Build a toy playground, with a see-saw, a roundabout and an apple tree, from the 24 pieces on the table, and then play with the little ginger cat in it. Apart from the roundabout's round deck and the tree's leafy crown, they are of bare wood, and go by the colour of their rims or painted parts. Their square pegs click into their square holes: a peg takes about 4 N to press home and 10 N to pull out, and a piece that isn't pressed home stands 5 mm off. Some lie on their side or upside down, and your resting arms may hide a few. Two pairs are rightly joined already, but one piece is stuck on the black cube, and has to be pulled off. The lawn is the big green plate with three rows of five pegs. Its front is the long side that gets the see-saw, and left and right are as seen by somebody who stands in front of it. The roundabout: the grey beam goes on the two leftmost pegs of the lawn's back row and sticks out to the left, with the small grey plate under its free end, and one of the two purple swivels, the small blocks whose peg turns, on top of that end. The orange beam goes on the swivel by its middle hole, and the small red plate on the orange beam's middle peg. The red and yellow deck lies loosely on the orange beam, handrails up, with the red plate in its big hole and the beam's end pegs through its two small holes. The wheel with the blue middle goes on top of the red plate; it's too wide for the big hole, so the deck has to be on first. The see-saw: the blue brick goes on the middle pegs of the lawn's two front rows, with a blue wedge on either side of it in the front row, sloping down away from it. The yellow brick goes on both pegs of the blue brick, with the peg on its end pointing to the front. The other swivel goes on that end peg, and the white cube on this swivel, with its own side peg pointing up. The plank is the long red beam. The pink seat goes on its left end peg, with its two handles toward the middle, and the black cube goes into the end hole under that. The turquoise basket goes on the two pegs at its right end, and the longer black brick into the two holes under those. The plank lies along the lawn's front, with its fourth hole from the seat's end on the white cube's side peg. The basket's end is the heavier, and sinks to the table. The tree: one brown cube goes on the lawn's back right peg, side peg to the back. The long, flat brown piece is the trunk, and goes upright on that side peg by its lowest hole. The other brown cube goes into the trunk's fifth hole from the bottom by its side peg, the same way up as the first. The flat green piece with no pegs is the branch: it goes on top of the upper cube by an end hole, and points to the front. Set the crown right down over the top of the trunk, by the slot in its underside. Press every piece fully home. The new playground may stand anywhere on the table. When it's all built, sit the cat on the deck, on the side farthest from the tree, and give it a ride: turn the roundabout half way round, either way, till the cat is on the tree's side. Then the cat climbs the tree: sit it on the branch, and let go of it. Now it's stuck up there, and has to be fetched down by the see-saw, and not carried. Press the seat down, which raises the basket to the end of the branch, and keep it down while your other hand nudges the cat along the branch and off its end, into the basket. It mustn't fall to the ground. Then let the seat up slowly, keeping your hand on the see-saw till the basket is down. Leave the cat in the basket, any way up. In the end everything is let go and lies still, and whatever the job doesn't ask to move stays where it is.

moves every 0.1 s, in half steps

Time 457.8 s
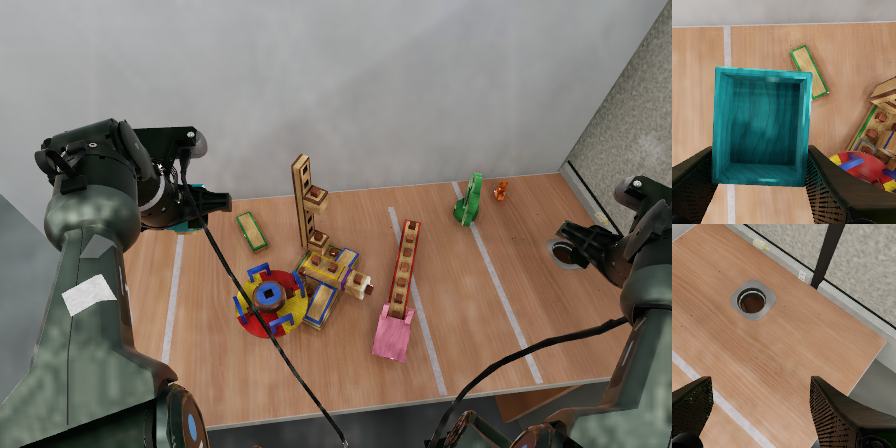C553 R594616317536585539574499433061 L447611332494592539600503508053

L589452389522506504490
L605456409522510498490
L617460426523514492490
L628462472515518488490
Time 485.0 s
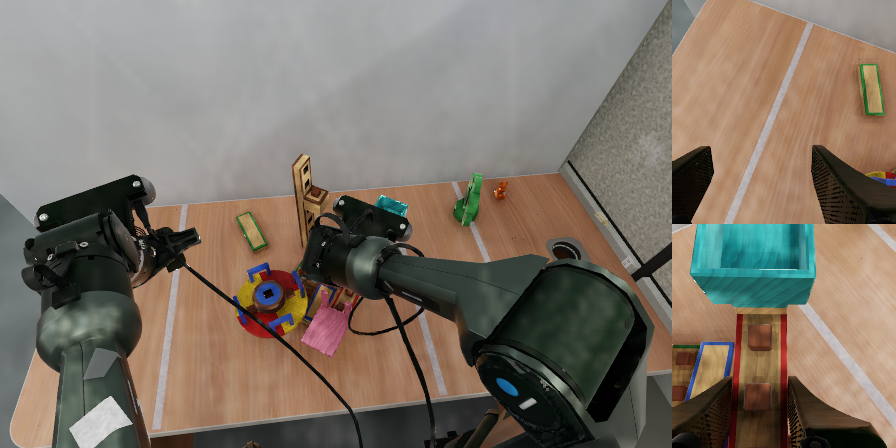C553 R512644335525585546589499454031 L433616319474585545587501549063

R500496502
R500496502
R500496502
R500496502
hold
R500498500504500500490
R498498498504502498490
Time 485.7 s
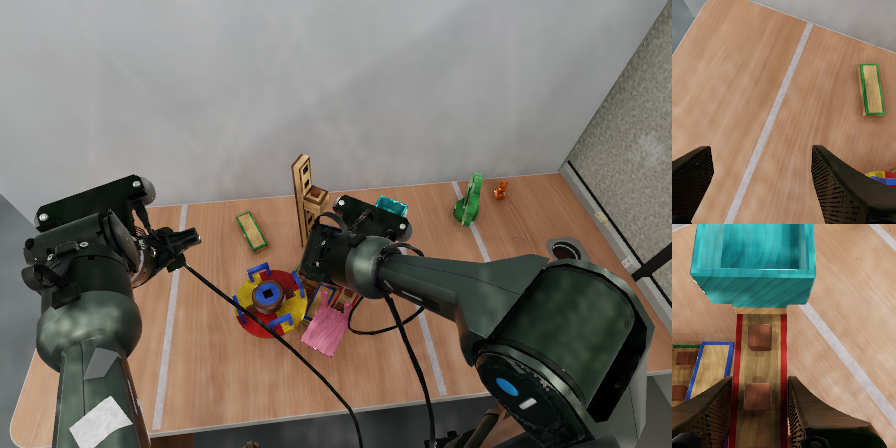C553 R512643335525585546589499454031 L433616319474585545587501549063

R500504500491502505490
R500508502478500514490
R498512504468498519490
R497516506463498522490
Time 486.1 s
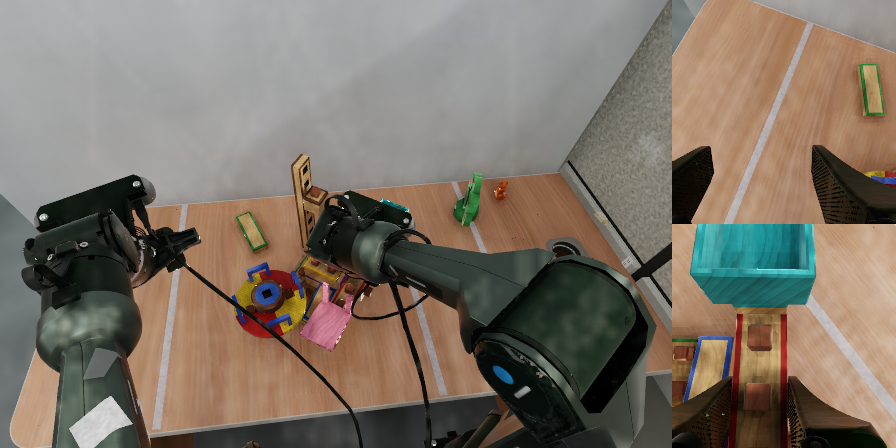C553 R512644335520591535588498453031 L433616319474585545587501549063

R497516506461498524490
R498516504461498524490
R496510504474498517490
R496506504489498509490
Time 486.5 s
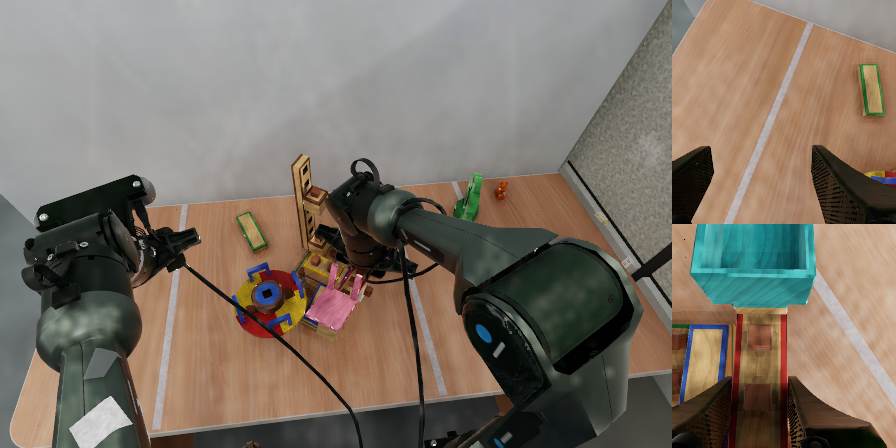C553 R513647335510598517589499454031 L433616319474585545587501549063

R498502504
R498500504
R498500504
R496500504
R496500504
hold
R498500502500500502519 L490500495500496498500
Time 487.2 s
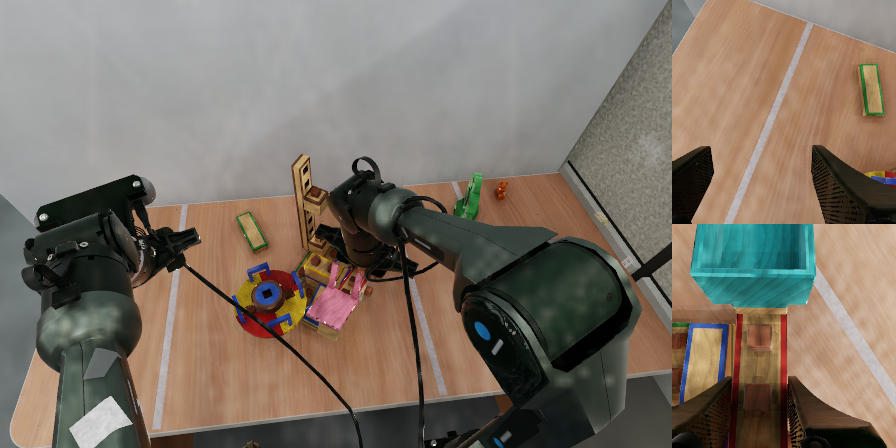C553 R512647335510598516589499454032 L433616318474585545587501549063

R498500500500500502519 L481500490500490498500
R496484498500500500516 L464500478500482498500
R499472492 L451502469500478500500
R497444490504502500500 L448502464500476500500
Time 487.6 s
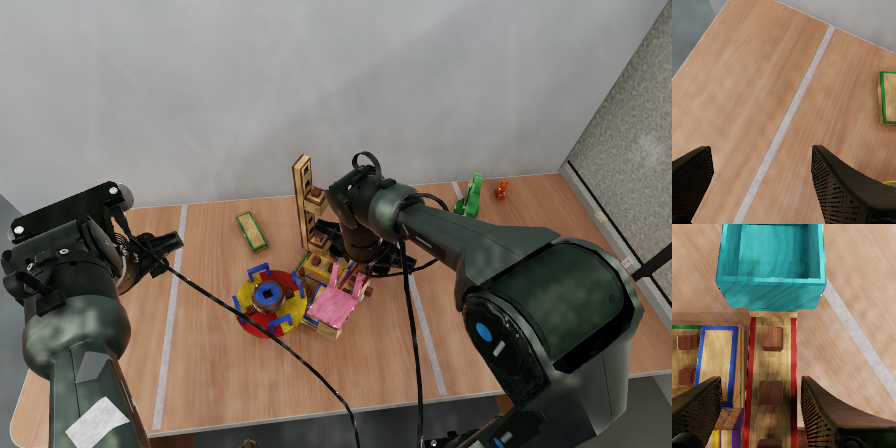C553 R511645336508598517589500454049 L428616315471585543583500556063

R498420486506502503500 L452502465500478500500
R490386497519502514500 L463502472500482498500
R487364509530504523500 L472502477500486498500
R489350513537502530505 L483500486500490500500
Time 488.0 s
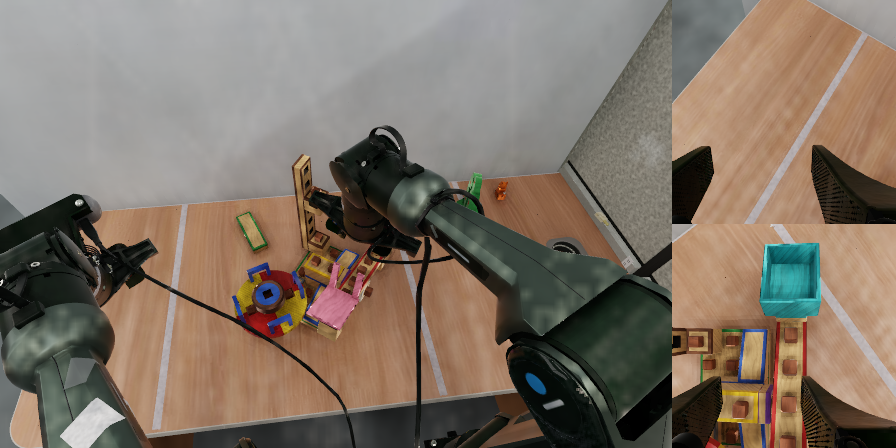C553 R509625337499595530588515454050 L421616310466585539575500566063

R491346511541500533505 L489500491
R493344505541496531500 L494500495
R496344502543494527500 L494500497
R478352514542482519500
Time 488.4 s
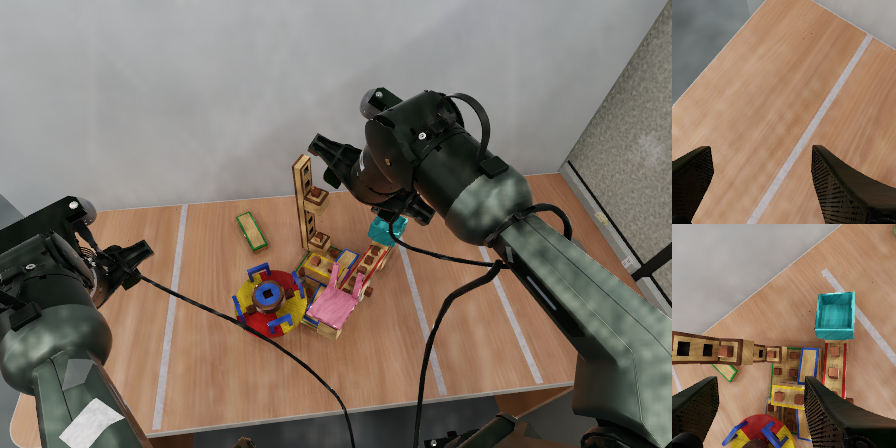C553 R506602339484586549584538462053 L420616309465585539574500567063

R461360528541472509500
R426390552537456492500
R402420568534448480500
R381472580526442467500
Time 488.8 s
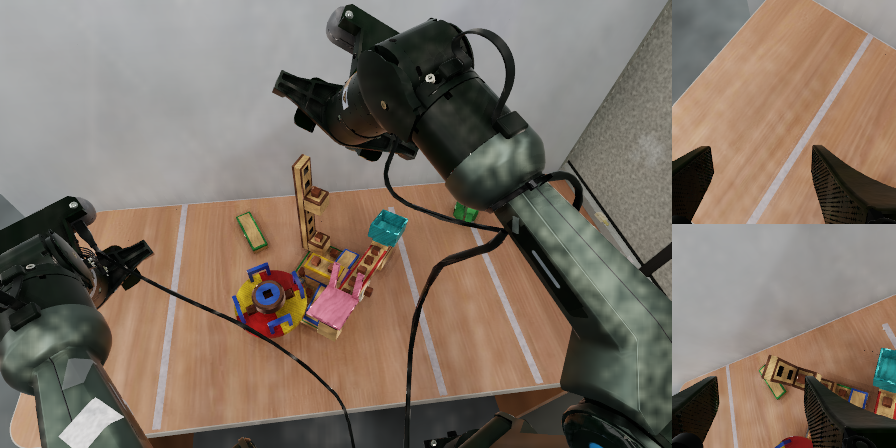C553 R494579348470572563590544493053 L420616309466586539574500567063

R372506583520442460500
R371540576517446458500
R372562567517448458500
R383586556513454459500
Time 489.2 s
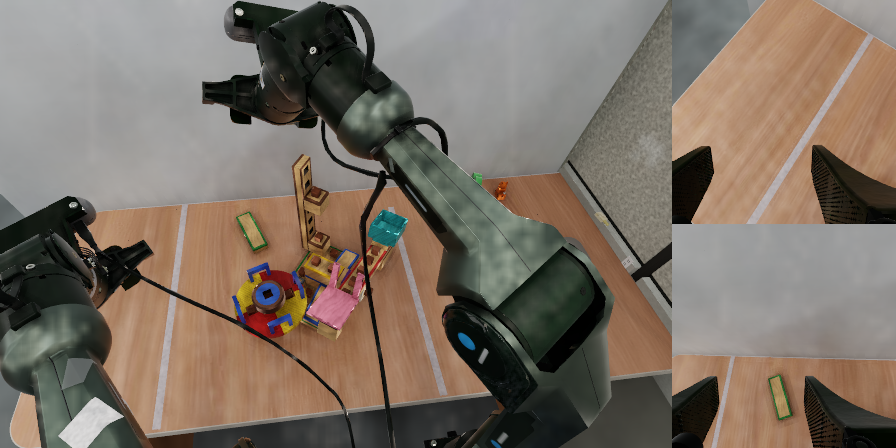C553 R472585360466573559594523525053 L420616309465586539574500567063

R390596552512456463500
R404612548509464469500
R415622543507468473500
R436636535503478476500
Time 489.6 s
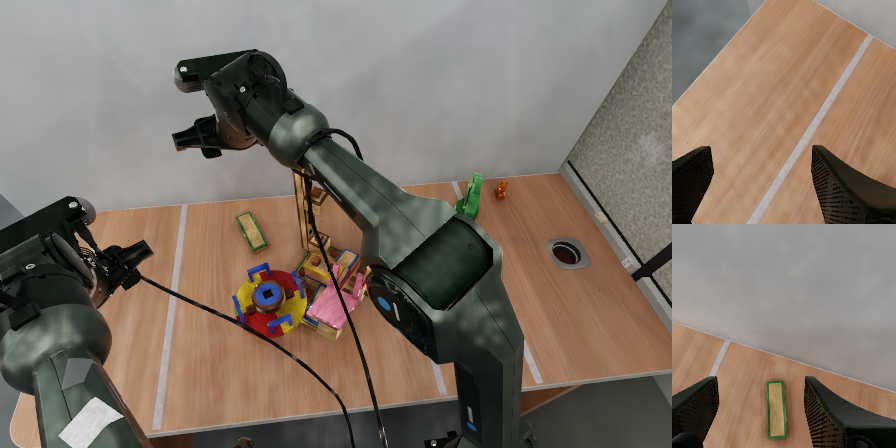C553 R457605367467578553589507545053 L420616309465585539574500567063

R453644527498484480500
R476650516494492485500
R491660505491496487500
R503652494491498489500
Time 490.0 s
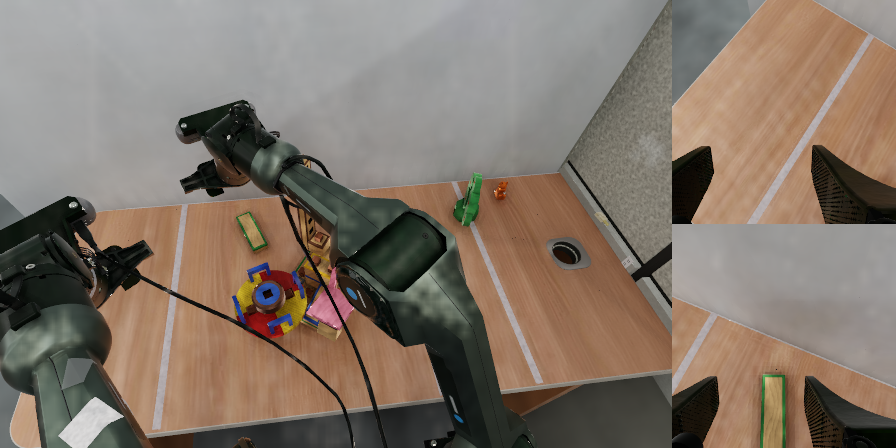C553 R453629369472583548587501550053 L420616309465585539574500567063

R509638491491498491500
R507612493493500493500
R504594496494500495500
R500570504
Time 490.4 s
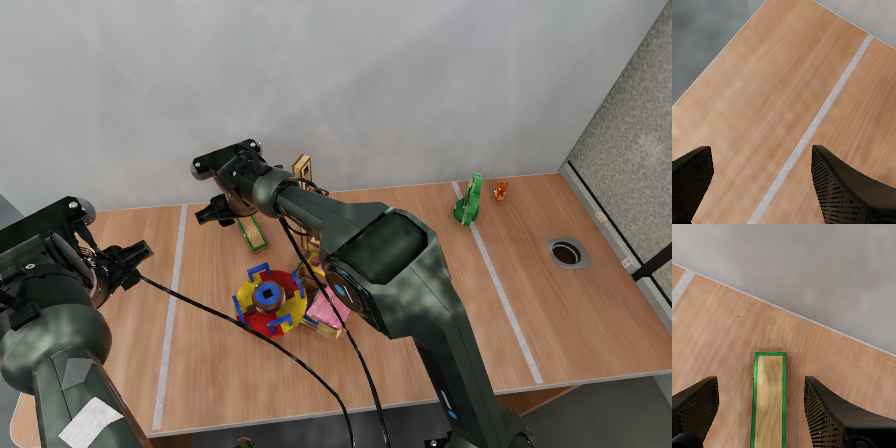C553 R453647367474586544586500550053 L420616309465585539574500567063

R497554510
R497536510
R499524510
R499510510
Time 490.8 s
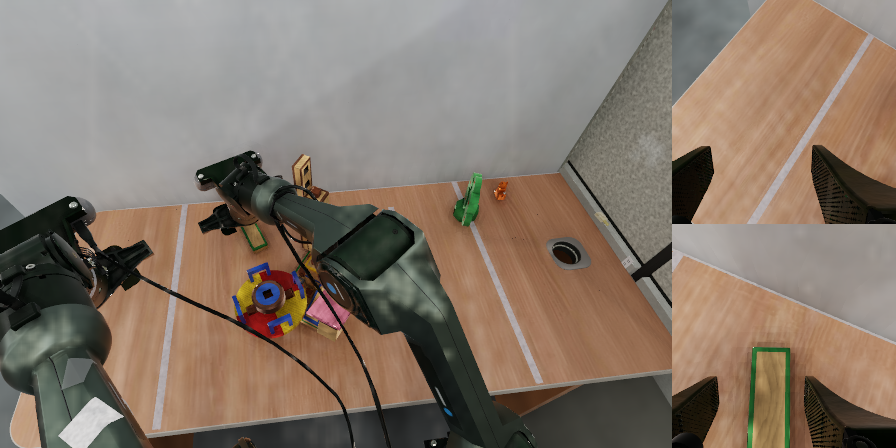C553 R453653368475587543586500551053 L420616309465585539574500567063

R499502508
R501500508
R503502506
R503502506
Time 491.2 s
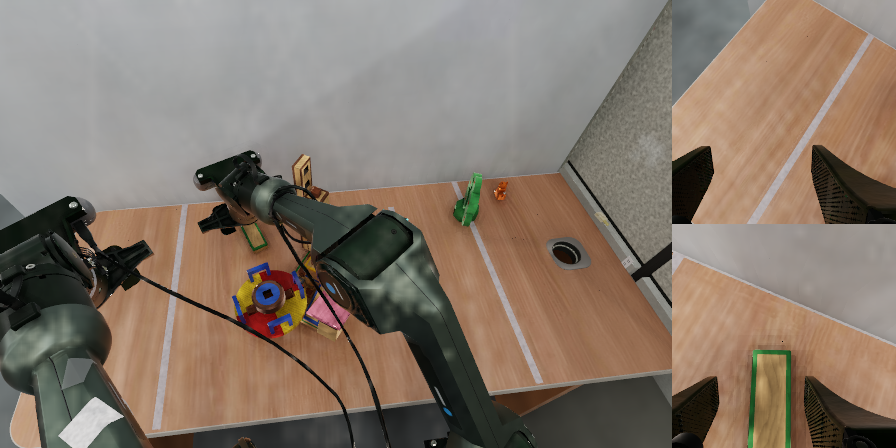C553 R452653368475587543586500551053 L420616309465585539574500567063

R503502506
R504502504
R504504502
R502504500
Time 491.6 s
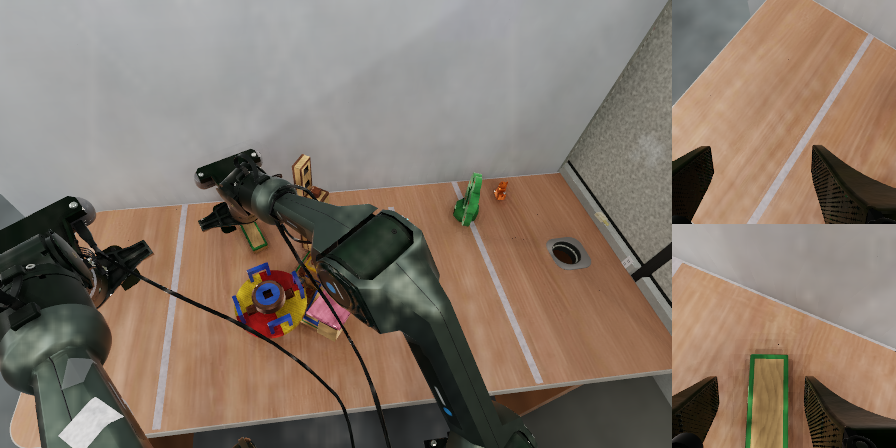C553 R453653369475586544586500550053 L420616309465585539574500567063

R502504498
R502504498
R502504498
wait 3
R500512504
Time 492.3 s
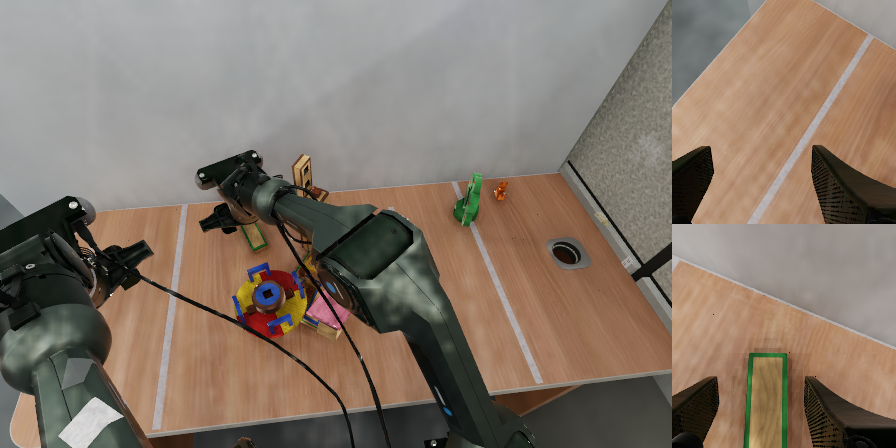C553 R453654369475586544586500550053 L420616309465585539574500567063

R499522508498502500500
R496530514
R492532517
R488522521
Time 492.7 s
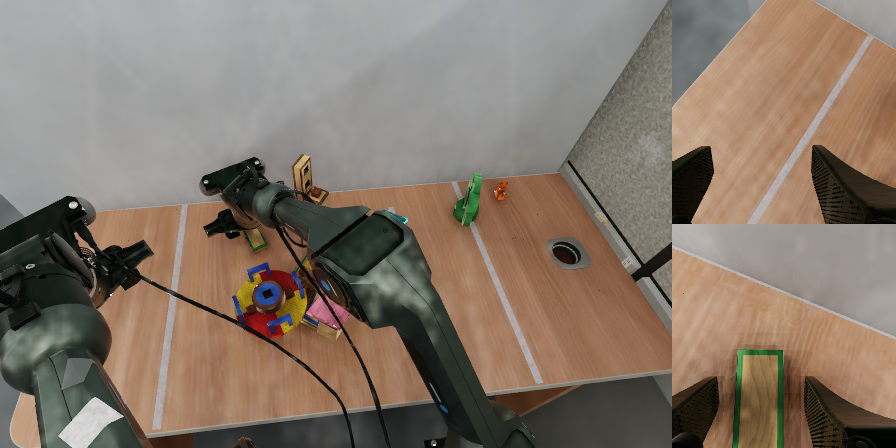C553 R453660370477588542587499550053 L420616309465585539574500567063

R486514521
R488506517
R489500513
R491496509504500502460
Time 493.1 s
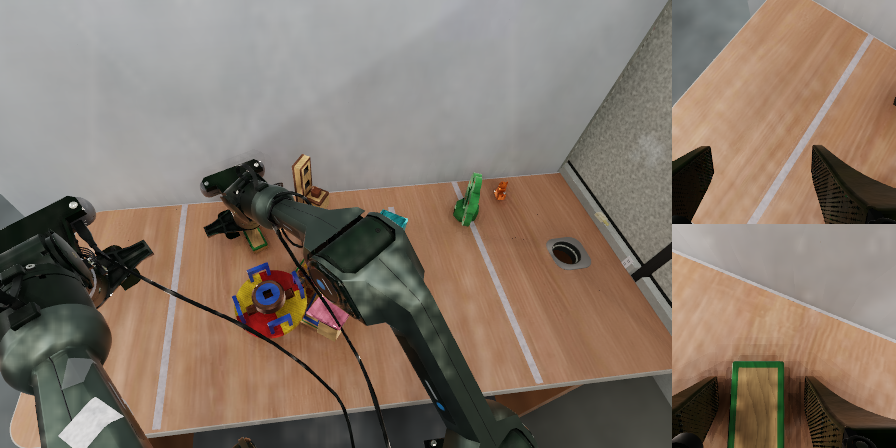C553 R452662372476587543587499550046 L420616309465585539574500567063

R493494505502500502460
R494496503502500502461
R496496504502500502470
R496496504502500502470
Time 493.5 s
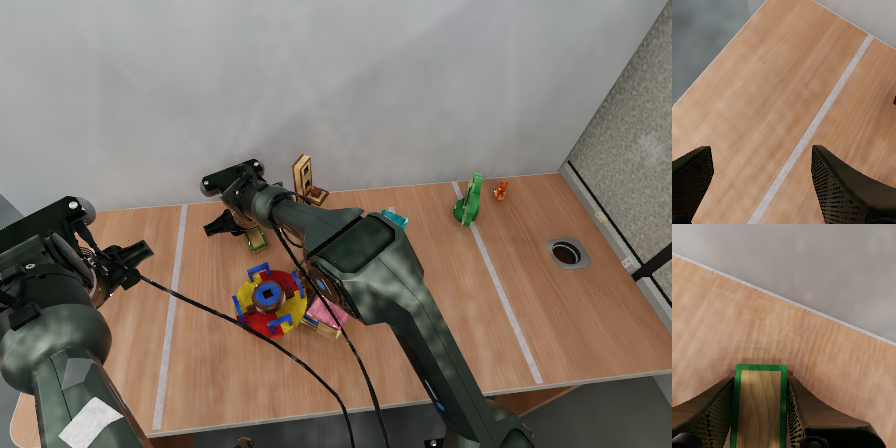C553 R452662372476587543587499550031 L420616309465585539574500567063

R496496502500500502470
R496496502
R498498502
hold
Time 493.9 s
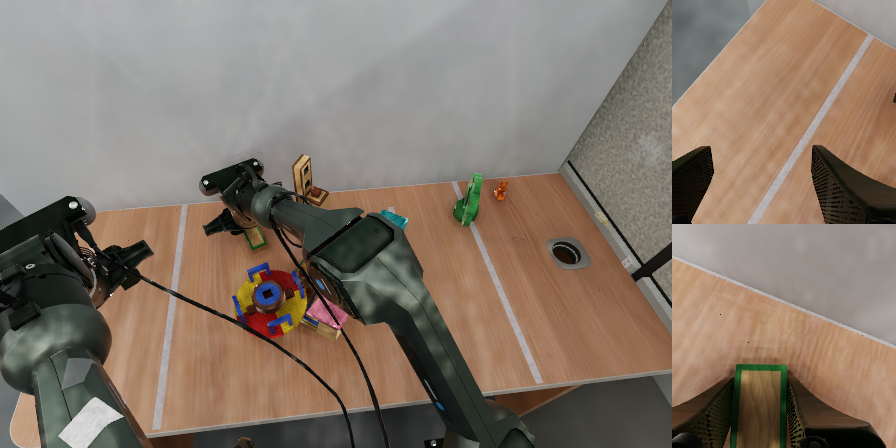C553 R451662373475587544587500550031 L420616309465585539574500567063

hold
hold
R500482500
R500466498
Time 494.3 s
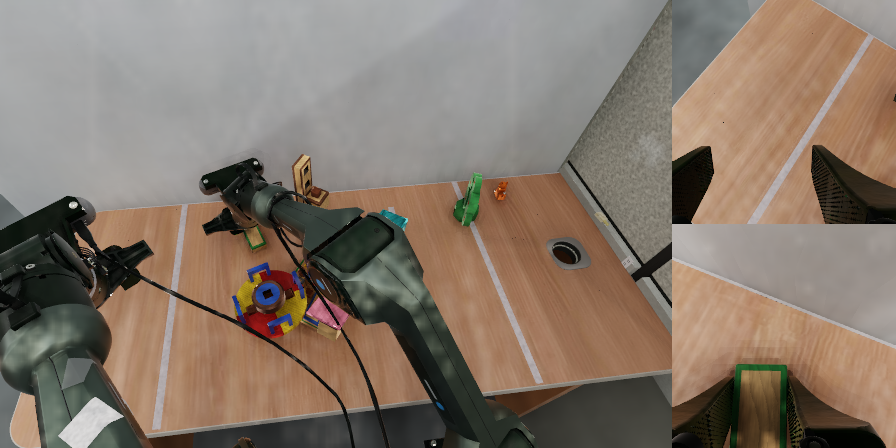C553 R451662373475587543587501549031 L420616309465585539574500567063

R502436498
R504408498
R498368504508500503490
R495342508513498507490
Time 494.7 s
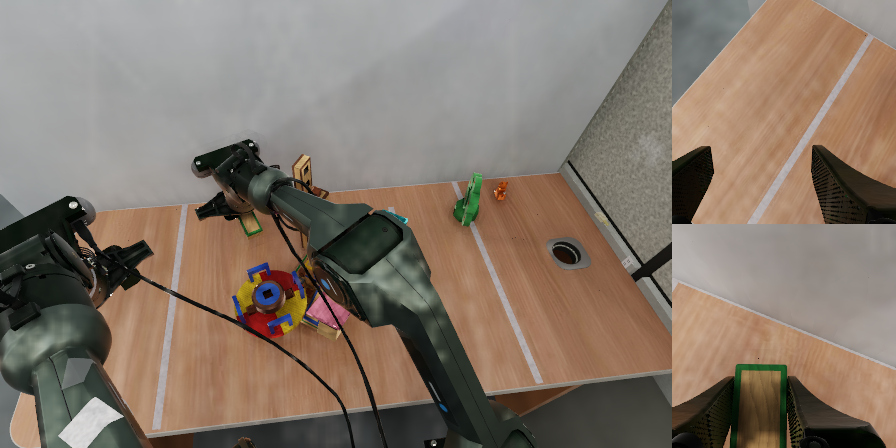C553 R451648374475586544587501549031 L420616309465585539574500567063

R493328507519498512490
R491326505522498517490
R500328500522498517490
R507328495523498515490
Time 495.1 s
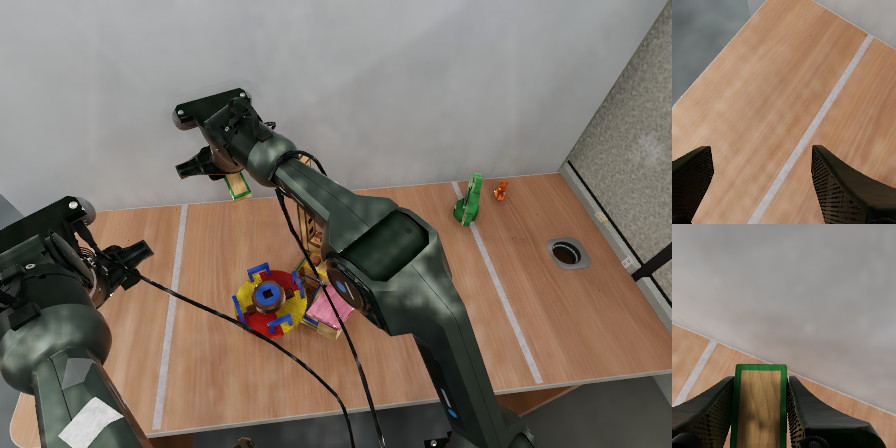C553 R449621376467577554587503549031 L420616309465585539574500567063

R527332489523494513490
R544334487523490511490
R566342487524486505490
R582350487524482501490
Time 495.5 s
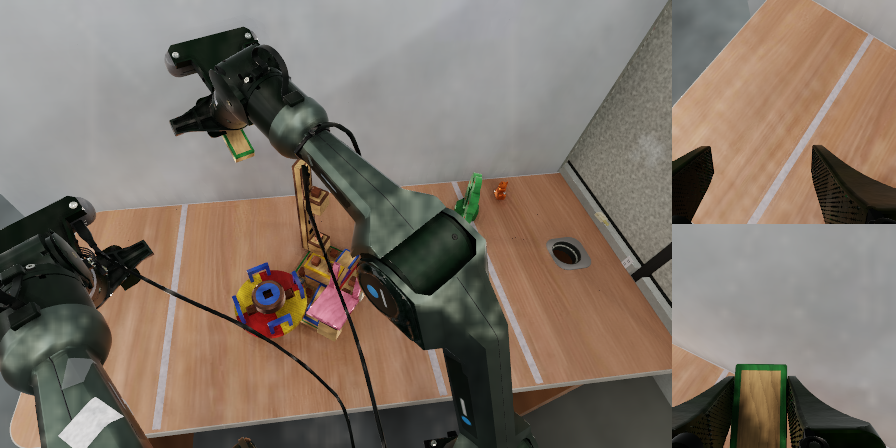C553 R456595375459568561584501554031 L420616309465585539574500567063

R596362482525478497490
R607370479525474493490
R612382470527468489490
R617396462528466483490
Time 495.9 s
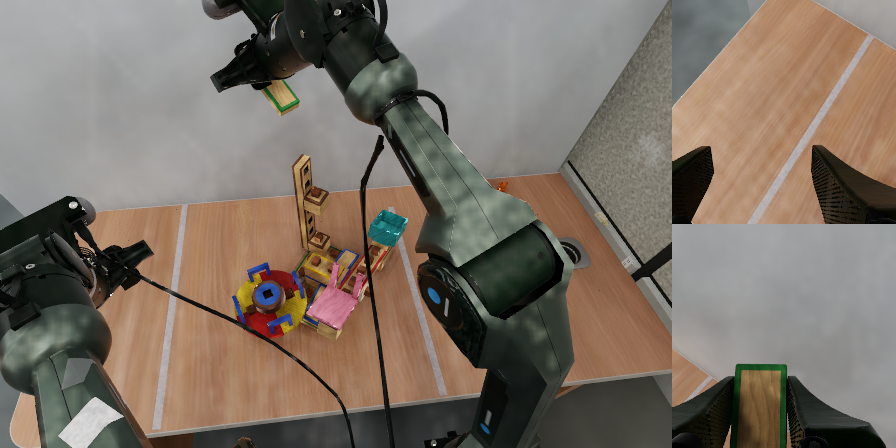C553 R474572373452559565575490565031 L420616309465585539574500567063

R617410446532462479490
R616418432537458476490
R600488434523458472490
R583552441507460469490
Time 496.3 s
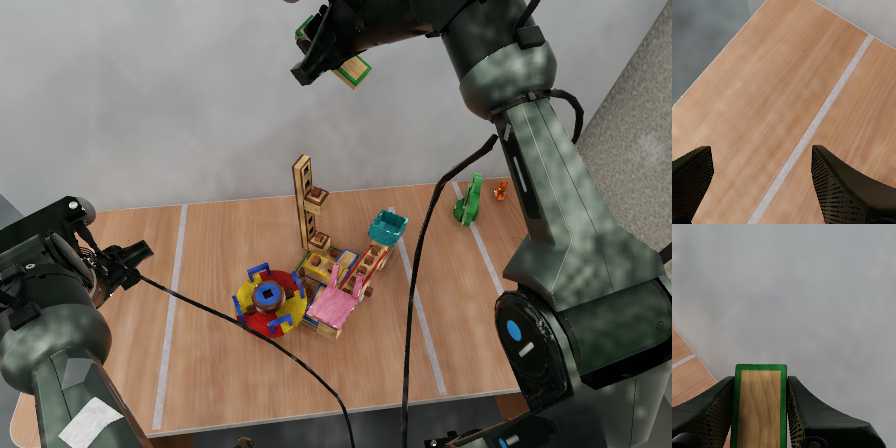C553 R493561365445554564558470575031 L420616309465585539574500567063

R547622461483472474490
R520658478466482478490
R506668481456492483490
R503668476453496485490
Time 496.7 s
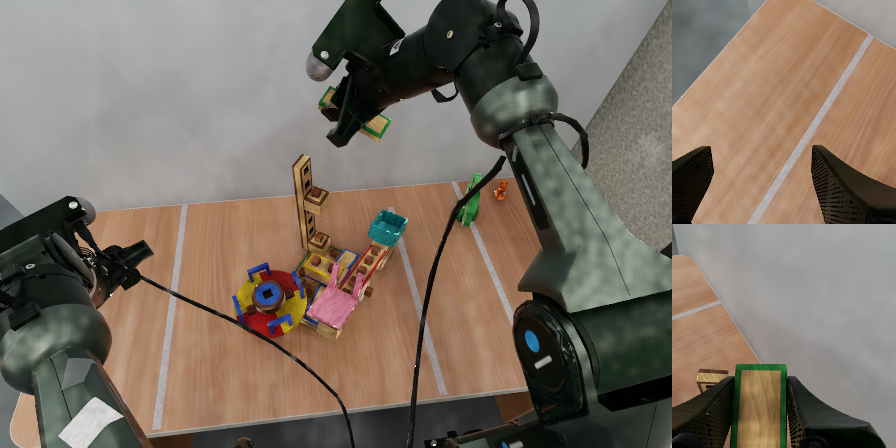C553 R498584361447569548547476585031 L420616309465585539574500567063

R497658474455498487490
R489646469457498487490
R475616473465500488490
R464592478469500491490
